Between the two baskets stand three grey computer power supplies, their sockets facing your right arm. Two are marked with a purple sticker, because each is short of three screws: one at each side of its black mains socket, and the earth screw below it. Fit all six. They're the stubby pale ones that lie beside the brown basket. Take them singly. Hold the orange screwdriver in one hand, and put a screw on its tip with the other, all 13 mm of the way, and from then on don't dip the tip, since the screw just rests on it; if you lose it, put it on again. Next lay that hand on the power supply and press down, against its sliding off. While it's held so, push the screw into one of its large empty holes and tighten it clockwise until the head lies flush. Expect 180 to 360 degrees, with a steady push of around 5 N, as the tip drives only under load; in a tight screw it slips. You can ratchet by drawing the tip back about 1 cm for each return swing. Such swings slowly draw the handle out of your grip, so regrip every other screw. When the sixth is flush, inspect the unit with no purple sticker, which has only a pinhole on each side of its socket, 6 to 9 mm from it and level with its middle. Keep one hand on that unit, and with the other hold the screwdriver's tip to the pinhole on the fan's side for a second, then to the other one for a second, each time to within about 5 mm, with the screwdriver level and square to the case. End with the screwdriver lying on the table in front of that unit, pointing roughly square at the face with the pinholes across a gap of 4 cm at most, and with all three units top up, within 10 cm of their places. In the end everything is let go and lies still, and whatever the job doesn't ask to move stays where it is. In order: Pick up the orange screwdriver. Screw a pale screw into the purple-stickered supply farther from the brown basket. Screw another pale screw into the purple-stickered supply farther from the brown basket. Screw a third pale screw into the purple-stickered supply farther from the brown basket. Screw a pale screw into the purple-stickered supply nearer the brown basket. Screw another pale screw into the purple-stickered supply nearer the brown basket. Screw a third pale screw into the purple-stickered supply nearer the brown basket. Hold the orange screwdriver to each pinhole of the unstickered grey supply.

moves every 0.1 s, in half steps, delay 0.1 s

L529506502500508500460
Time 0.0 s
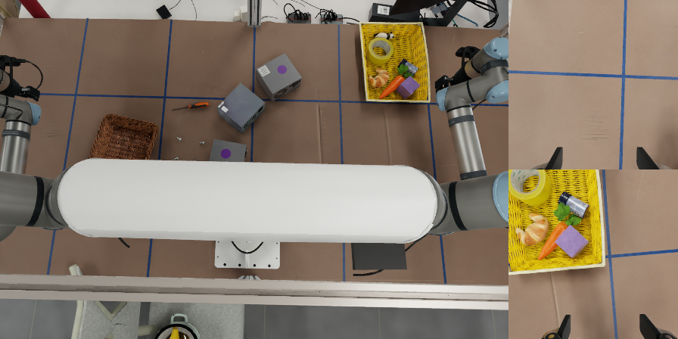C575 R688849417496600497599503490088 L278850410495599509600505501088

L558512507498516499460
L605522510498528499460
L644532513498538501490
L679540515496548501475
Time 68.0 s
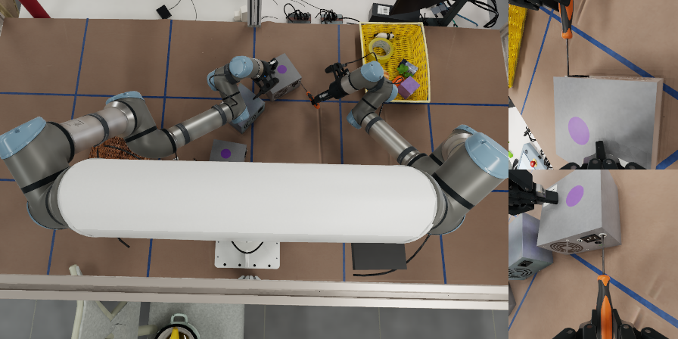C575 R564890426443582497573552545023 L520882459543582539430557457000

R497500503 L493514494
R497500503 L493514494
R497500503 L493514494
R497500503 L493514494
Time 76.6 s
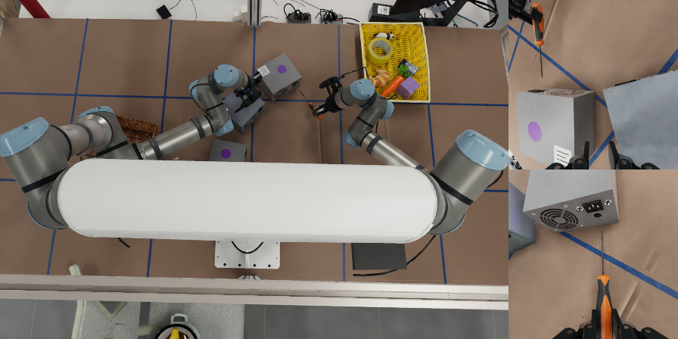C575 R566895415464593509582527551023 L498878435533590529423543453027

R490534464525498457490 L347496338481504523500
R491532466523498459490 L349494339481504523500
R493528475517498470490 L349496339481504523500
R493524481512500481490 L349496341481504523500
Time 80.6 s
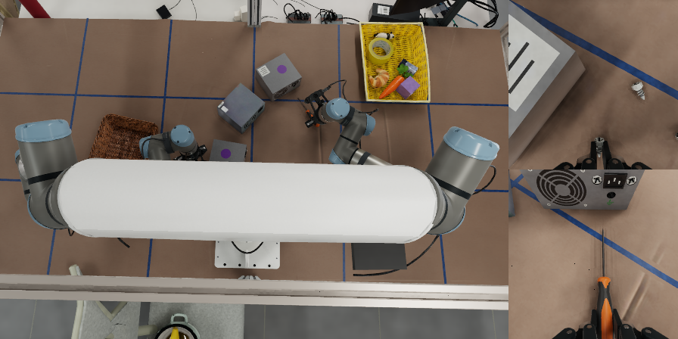C575 R564901410489596524584496554024 L435903364500600500411500455011

R486456485532492462490 L546374534500496500490
R484462483535492458490 L573352555500494500490
R482464482536490456490 L594342571500490500490
R480464484536490456490 L614364588500488500490
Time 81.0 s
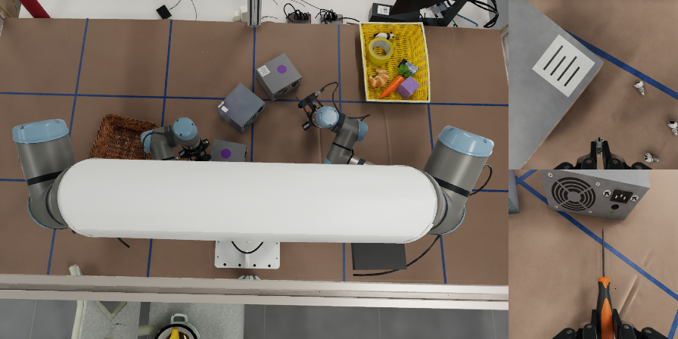C575 R563895408504593537580474555024 L442888369500600500412500453011

R480464484536490456490 L629388599500486500490
R480464484535490458490 L646430612500486500490
R480464484535492458490 L660464622500484500490
R480462484535492458490 L667486628500484500490
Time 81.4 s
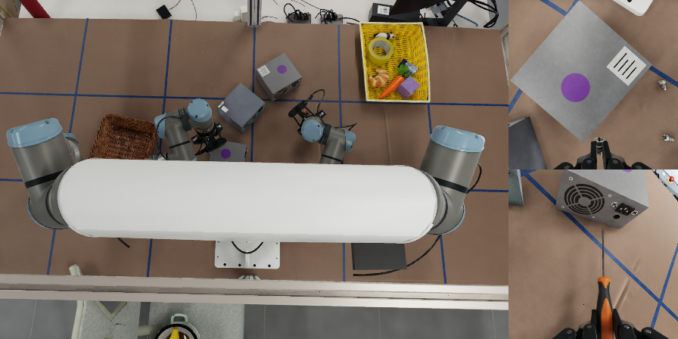C575 R561892407517585549572455553024 L455877379500600500414500449011

R480462484535492458490 L670496631500482500490
R479462486535492458490 L670498631498482499490
R479462486535490458490 L670498629498482499490
R479462486535490458490 L668498629500482500490
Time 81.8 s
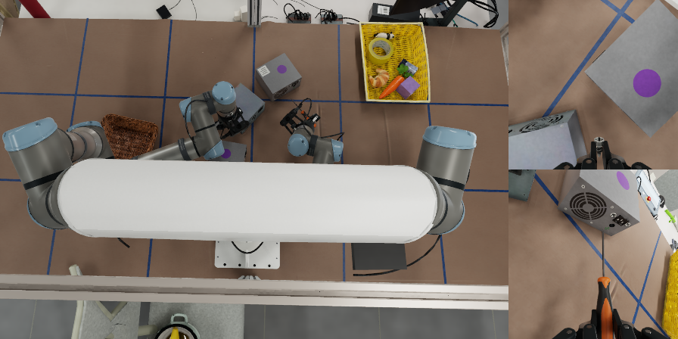C575 R558888405529573562561436547024 L476877395500600500418500443011

R480464484535490458490 L668496629500484500490
R480466484535490458490 L668496629500484500490
R480466484535490458490 L667496628501484498490
R478466483535490458490 L661494625501484498490
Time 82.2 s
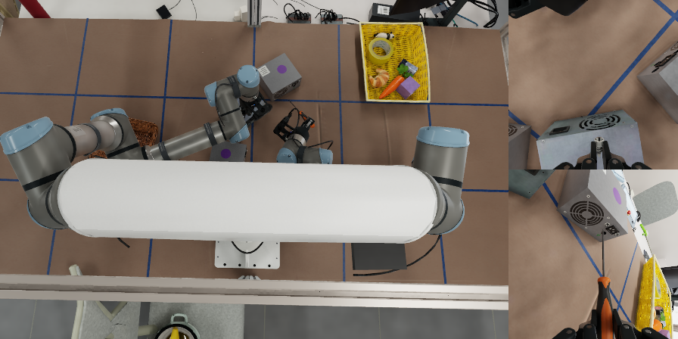C575 R556884403538557573546420538024 L496877410499600500422499437011

R478464483535490458490 L657494619501484498490
R481470486532492462490 L637494601500486500490
R484474489529492465490 L619496583500488500490
R490482493520496475490 L592498548500492500490
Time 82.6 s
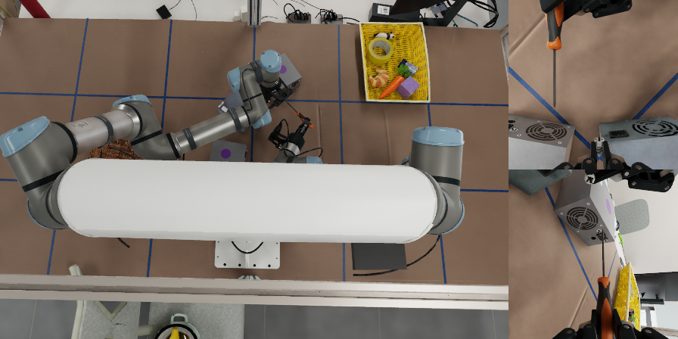C575 R554880401544539581530409527024 L515877424500600500426500433011

R493486494513498485490 L568500518
R497492497507500492490 L542500498
R499494498 L525500486
L513500485
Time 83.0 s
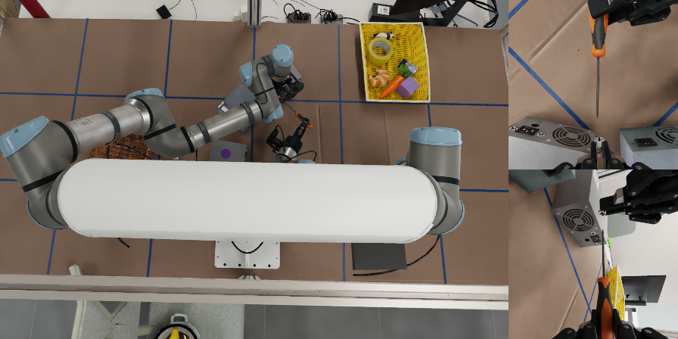C575 R553878401545530584522405522024 L523878428500600500428500430011

L507500490
L504498493
L501498496
L501500496
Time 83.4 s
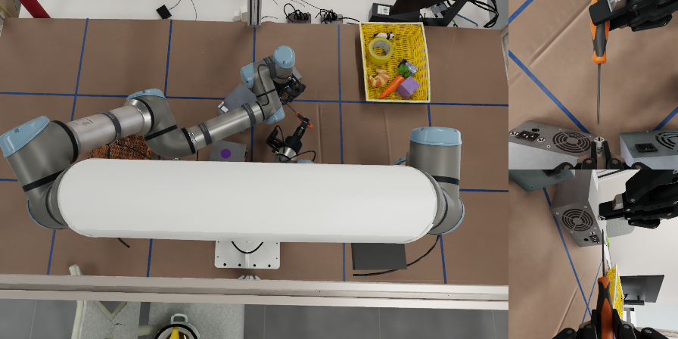C575 R553878400546529584522405521024 L525878427500600500428500430011

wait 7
L506498500
L511496497
L517496492
L520494487
L523494484
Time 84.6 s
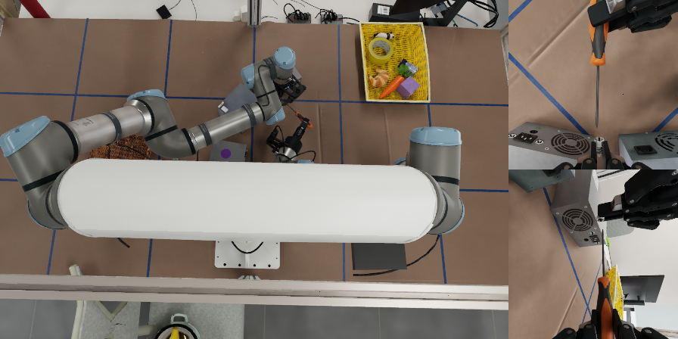C575 R553878400546529584522405521024 L525878426500600500428499430011

L524494482
L522496481
L524496482
L522496483
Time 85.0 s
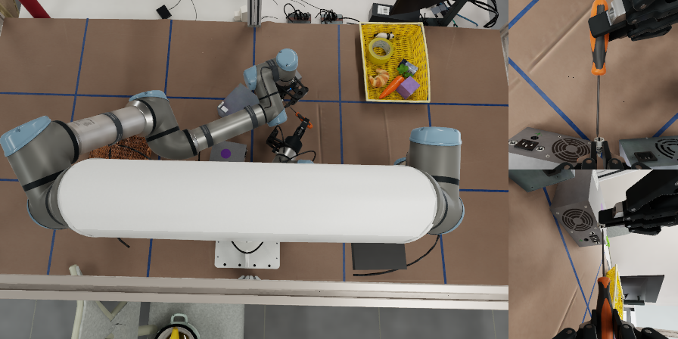C575 R553878400546529584522405521024 L528878424500600500428500430011

L522496483
L519496485
L517496486
L517496486
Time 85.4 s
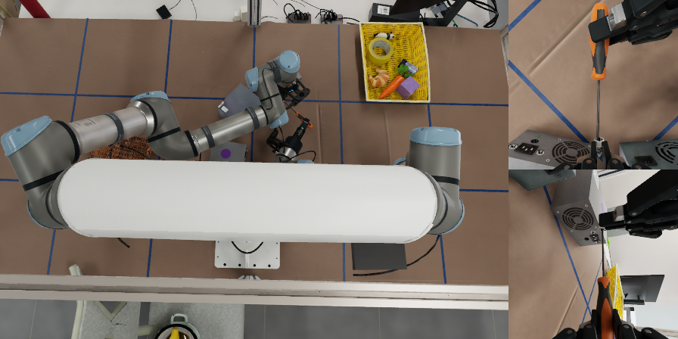C575 R553878400546529584522405521024 L528878423499600500428500430011

R496498501 L516496488
R496498501 L515494490
L509494498
L506494500
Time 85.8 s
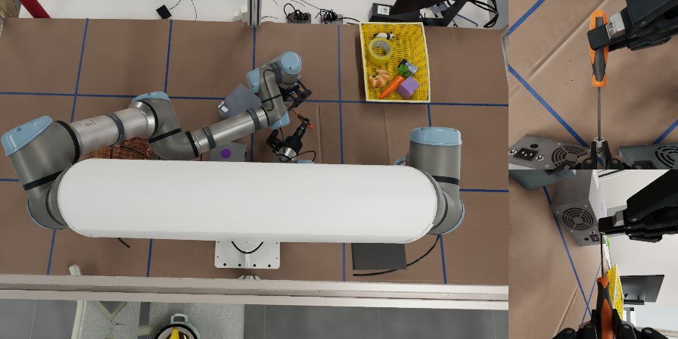C575 R553878400546529584522405521024 L530878422499600500428499430011

L506496500
L504496499
hold
hold
L502498501500500500516
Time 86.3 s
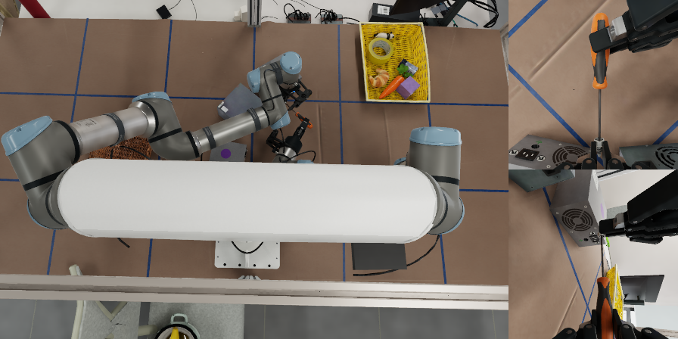C575 R553878400546529584522405521024 L530878421500600500428500430011

L502498501500500500516
L499496504500500500516
L496496505500500500516
R503504503 L480498525503502497506
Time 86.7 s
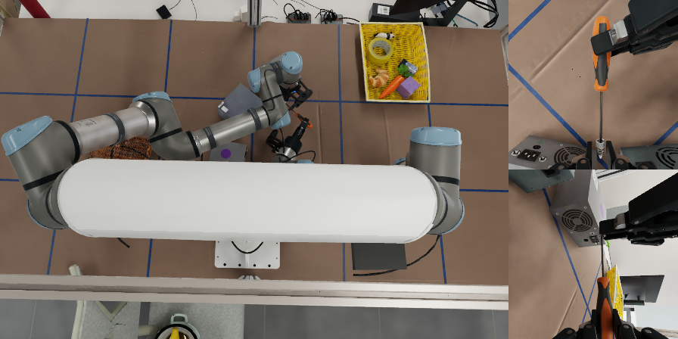C575 R553878400546529584522405521024 L531877421500600500428500430027

R505506504498502501490 L464498546506502495500
R516522517494506507490 L453500590520508483476
R527536529491510510490 L441506629533512472476
R544560548487518517490 L443508665551518455476
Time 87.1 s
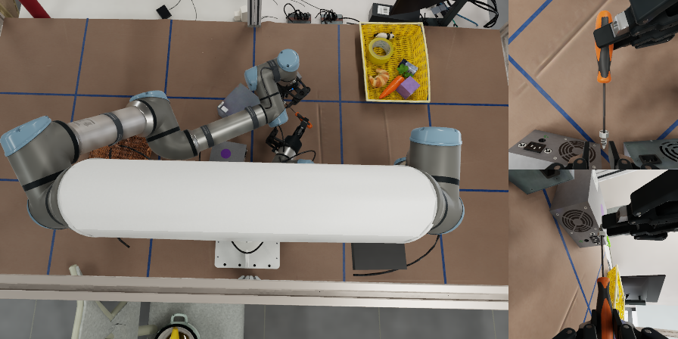C575 R553879401546531583524405522024 L529876428505600504427506432026

R556578564483524522490 L445510688565522442490
R564590573482528526490 L451512681565524442493
R569596579479530527490 L455512668562522445500
R561588574482526526490 L459516634550518458500
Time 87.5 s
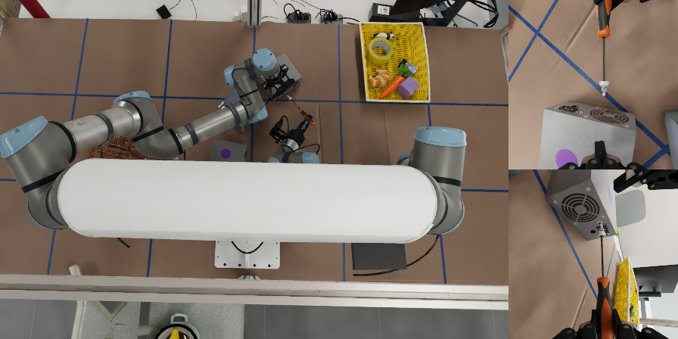C575 R560888409551541576535410525024 L524878449529592527426539445002

R551578569483524522490 L465518606538512470500
R531554557487516515490 L468520566524508482497
R514534546493510508490 L472524538513504491497
R501516532497506503490 L477526516
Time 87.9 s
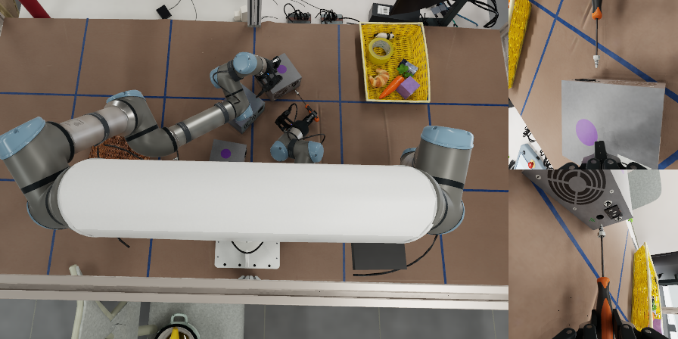C575 R565896417553550568545415527024 L522879460542583538430556456002

R494504521 L479526502500498500497
R495500511 L480524496
R498498508 L481524494
L483522493
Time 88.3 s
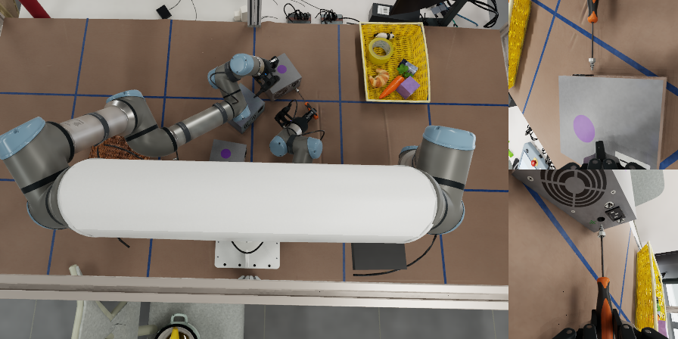C575 R564897419554551568546415527024 L521881460543582538430557457000

L487518494
R504502501 L488514497
R504502501 L488512499
R504502501 L490510499
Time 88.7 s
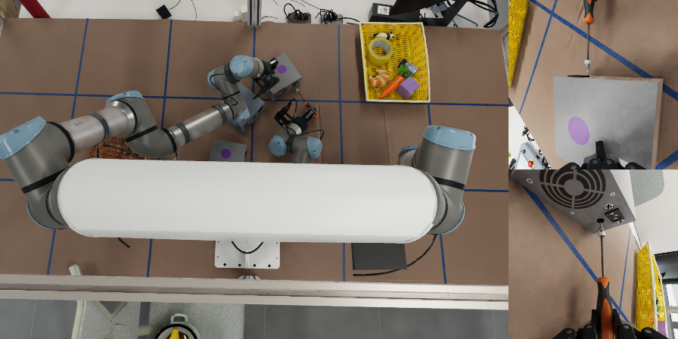C575 R564897419554551567546415527024 L520882459542582538430556456000

L489510501
L489510501
L489510501
L489510501
L489510501
L490510499
L490510499
L490510499
L490510499
L492510500
L492510500
L492510500
R490500514 L490512499
R479500527500498500490 L490514499
R478500531 L493514496
R481500530 L493514494
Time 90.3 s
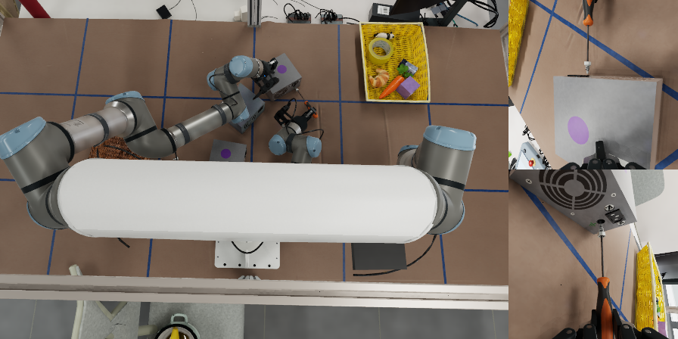C575 R563897421554551567546415527024 L520882459543582538430557456000

R486500525 L493514494
R490500520 L493514494
R489498516498500501490 L493514494
R489496516496500505490 L493514494
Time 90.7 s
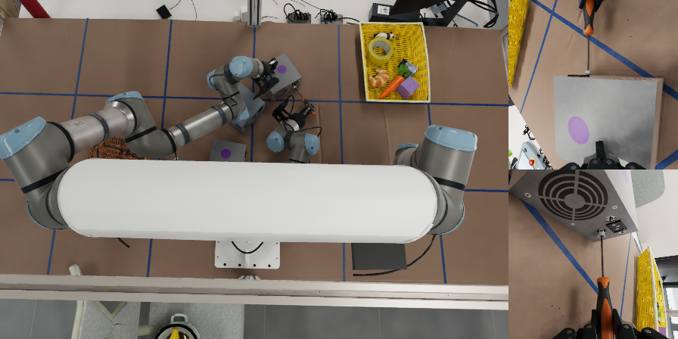C575 R561897424553550568546415527024 L520882459543582539430557456000

R489496509489500517490 L493514494
R490496505480500532490 L493514494
R489494501471498550490 L493514494
R488492499462496564490 L493514494
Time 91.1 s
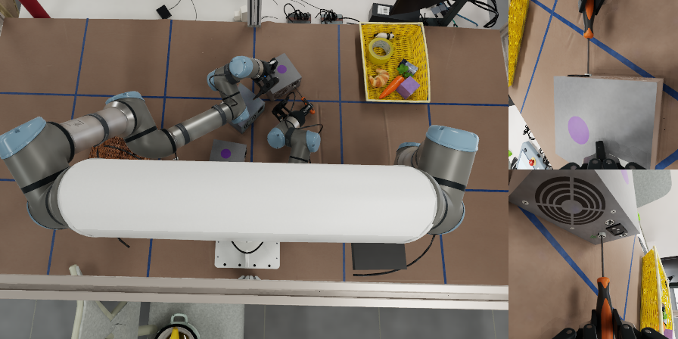C575 R560897425551557565551419531024 L520882459543582539430557456000

R488492499459496569490 L493514494
R490492499458496571490 L493514494
R492492500459498569490 L493514494
R492494500459498569490 L493514494
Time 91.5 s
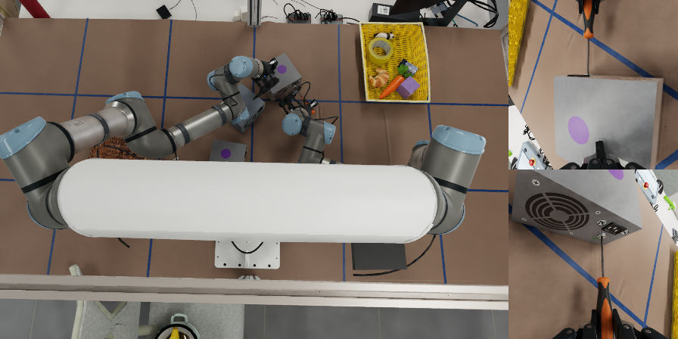C575 R560897424532578554569442543024 L520882459543582539430557456000

R494494500459498567490 L493514494
R494492500459498567490 L493514494
R496492499459498567490 L493514494
R496492499459498567490 L493514494
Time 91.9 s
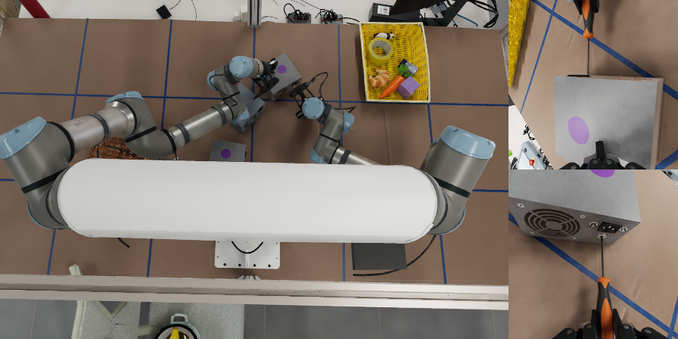C575 R559897424504593537583476551024 L520882459543582539430557456000

R498494499457500567490 L493514494
R499494498457500567490 L493514494
R501494498458500565490 L493514494
R503494497458498565490 L493514494
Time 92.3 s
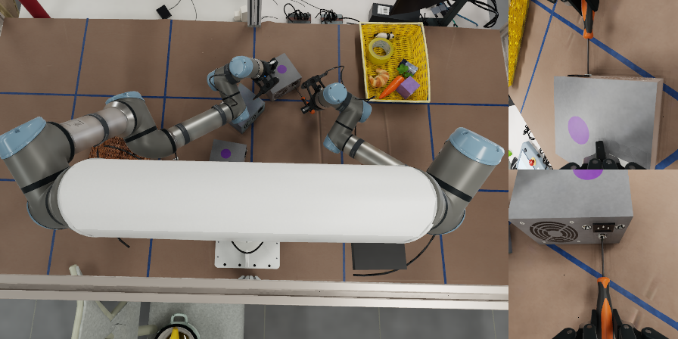C575 R559897424481596522585505552024 L520882459543582539430557456000

R503494497458498565490 L493514494
R506494495458498565490 L493514494
R503496497462498560490 L493514494
R503496497463498556490 L493514494
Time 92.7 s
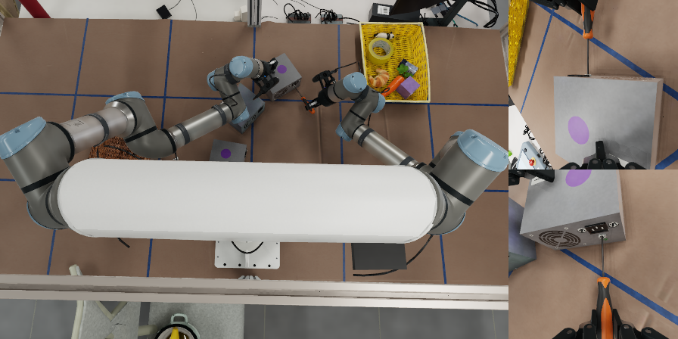C575 R559897424452588504578540548024 L520882459543582539430557456000

R500498500477500537490 L493514494
R497500503487502521490 L493514494
R504502493498502506490 L493514494
R509504482503502497490 L493514494
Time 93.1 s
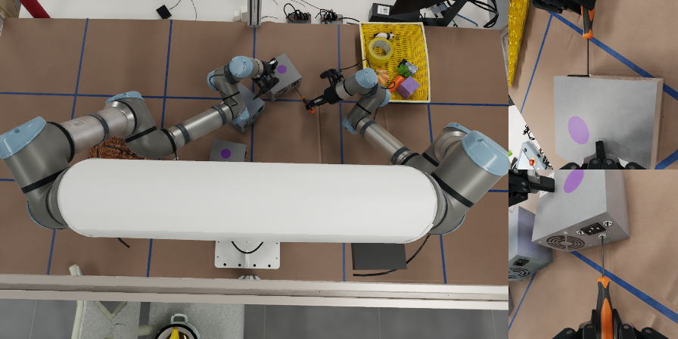C575 R558897424440580496571556543024 L520882459543582539430557456000

R514504481514500479490 L493514494
R514504479521500464490 L493514494
R518500482533498443490 L493514494
R521494485542496427490 L493514494
